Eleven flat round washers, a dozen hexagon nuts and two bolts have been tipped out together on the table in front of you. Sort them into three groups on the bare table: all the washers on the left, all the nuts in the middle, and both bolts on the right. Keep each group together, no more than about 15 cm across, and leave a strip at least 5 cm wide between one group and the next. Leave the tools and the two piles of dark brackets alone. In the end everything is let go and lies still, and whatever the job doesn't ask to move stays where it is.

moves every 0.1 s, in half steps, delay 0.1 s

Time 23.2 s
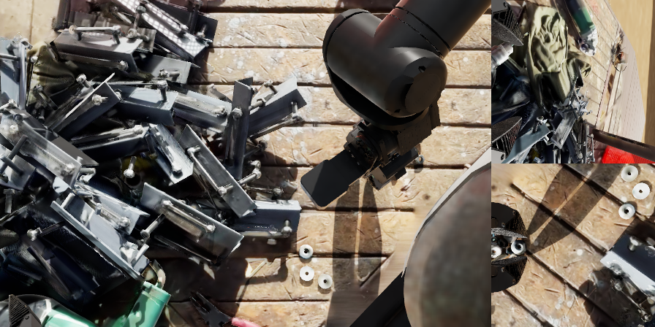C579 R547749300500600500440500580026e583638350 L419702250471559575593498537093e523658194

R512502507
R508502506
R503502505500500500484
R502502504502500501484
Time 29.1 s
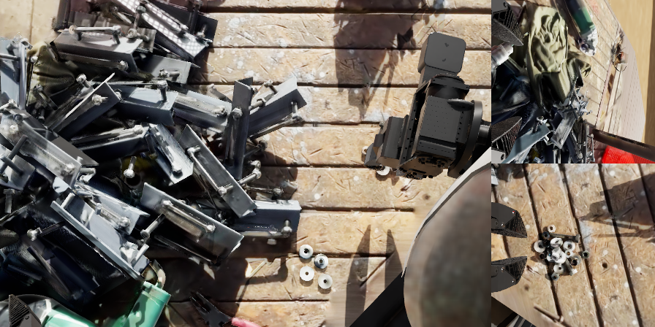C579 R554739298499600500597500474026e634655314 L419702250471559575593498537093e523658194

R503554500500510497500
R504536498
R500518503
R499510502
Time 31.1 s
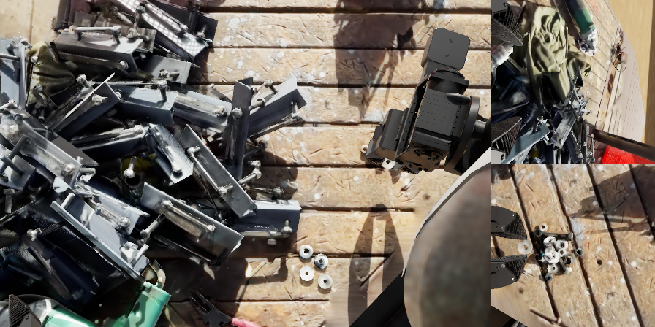C579 R554740301500600500595500469020e634655313 L419702250471559575593498537093e523658194

R504500498
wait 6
R492502481500496500490
R482502461500492500490
R467508426498484499490
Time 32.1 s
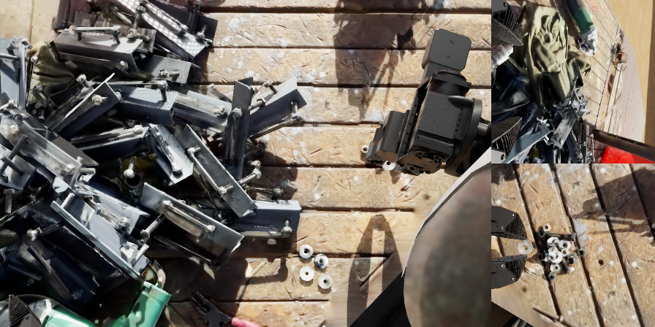C579 R554739299500600501596500471020e633655312 L419702250471559575593498537093e523658194

R455512409498478499490
R451512398499476502490
R452508399499476502490
R454504397500476500490
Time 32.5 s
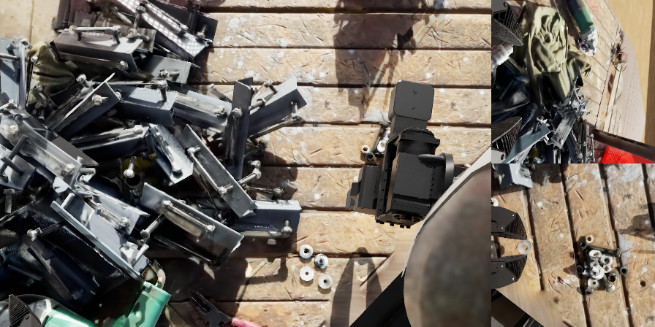C579 R546741281500600500599500485020e624659304 L419702250471559575593498537093e523658194

R451500400500476500490
R462516422499480502490e456504450
R472534445500486500490e465502460
R493540474
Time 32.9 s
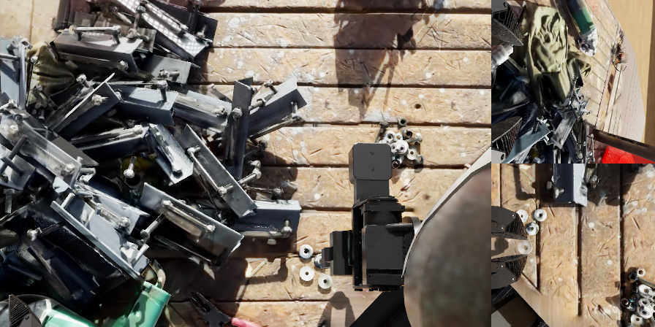C579 R538743263500600500600500500020e615661295 L419702250471559575593498537093e523658194

R496530489
R498518499500500500514
R496508499499500502506
R496502499
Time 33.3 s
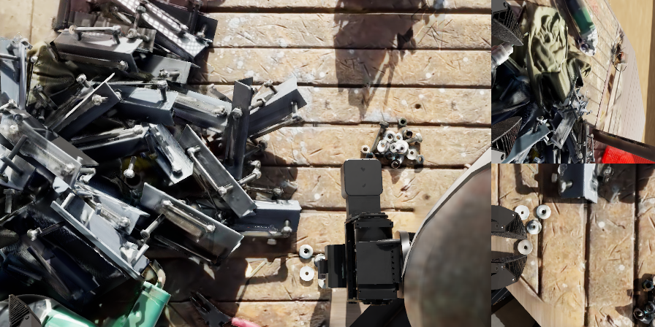C579 R537749261500600500600500502024e612661292 L419702250471559575593498537093e523658194

hold
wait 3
R499482502
R499464502
R505462527500506500489
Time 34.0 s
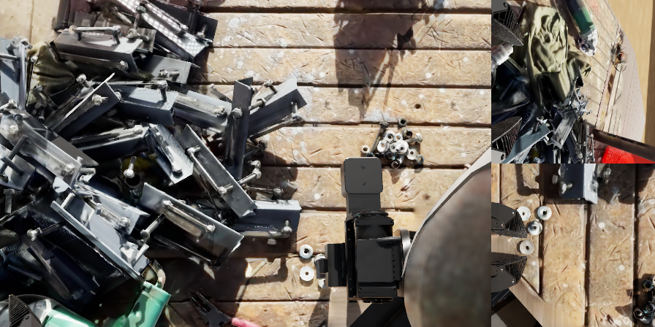C579 R537747261500600500600500501026e613661293 L419702250471559575593498537093e523658194

R515466552500512500489
R529484596500522500491
R538494619500528500500
R545500637503530500500
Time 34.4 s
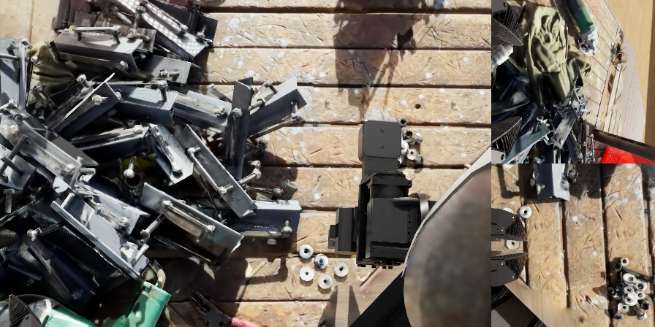C579 R541741274500600499600500491016e619660300 L419702250471559575593498537093e523658194

R542498635502530501500
R542490635500530500500
R542482635501532498500
R530486608502524501500e537482527
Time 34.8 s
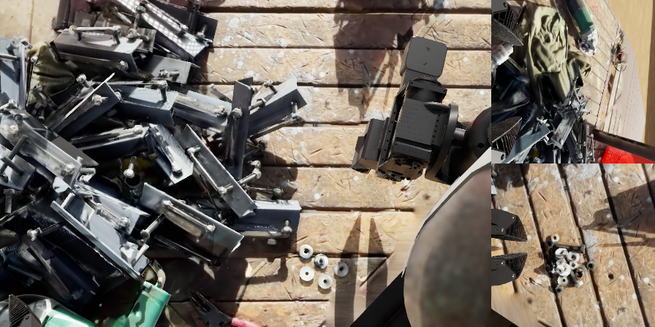C579 R550740301500600499595499470015e630656311 L419702250471559575593498537093e523658194

R523492577502516501500e528486517
R516498535500510500500
R504500514
hold
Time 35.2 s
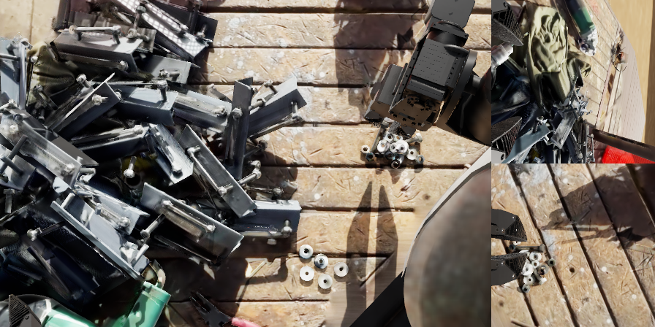C579 R554739314500600500592500460015e635654315 L419702250471559575593498537093e523658194

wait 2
R501524498498506499500
R503548500498512499500
R506546499498508499500
R504534498
